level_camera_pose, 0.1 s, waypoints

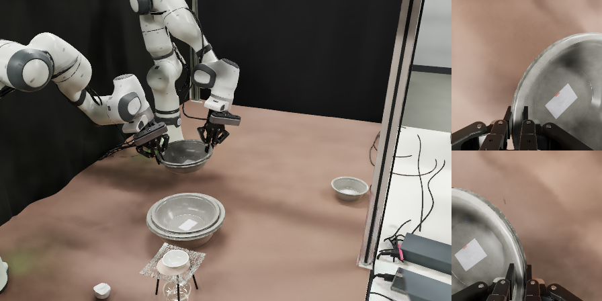R -251 735 1469, 27 96 12, -88 30 -37, 15. L -66 730 1547, -24 96 -13, -89 -27 -36, 14. Camera 860, 0 43 90, 100 0 0
R437684617527596512412530463015 L483682637476596487411473464014

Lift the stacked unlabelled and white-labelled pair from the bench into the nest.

R437680615527596512412529462001 L483681634473595488412470463000
